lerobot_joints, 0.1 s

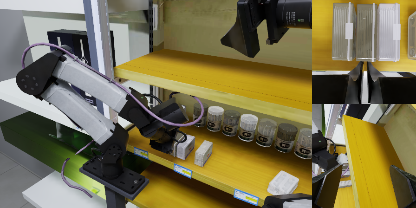R joints 39 38 77 -42 -33 -31, 101 -53 445, 32 95 -4, 83 -26 49, 83. L joints -57 48 14 -24 -40 -46, 171 130 32, 77 0 -64, 0 -100 0, 6. Camera -388 -174 499, 76 49 -43, 54 -84 0
{"right_j1.pos": 39.0, "right_j2.pos": 38.2, "right_j3.pos": 77.0, "right_j4.pos": -41.9, "right_j5.pos": -32.6, "right_j6.pos": -31.4, "right_grip.pos": 95, "left_j1.pos": -57.4, "left_j2.pos": 47.8, "left_j3.pos": 13.9, "left_j4.pos": -23.7, "left_j5.pos": -40.3, "left_j6.pos": -45.6, "left_grip.pos": 6}

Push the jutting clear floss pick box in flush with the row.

{"right_j1.pos": 39.0, "right_j2.pos": 38.2, "right_j3.pos": 77.0, "right_j4.pos": -41.9, "right_j5.pos": -32.6, "right_j6.pos": -31.4, "right_grip.pos": 96, "left_j1.pos": -66.9, "left_j2.pos": 47.4, "left_j3.pos": 15.5, "left_j4.pos": -33.7, "left_j5.pos": -44.7, "left_j6.pos": -56.8, "left_grip.pos": 6}
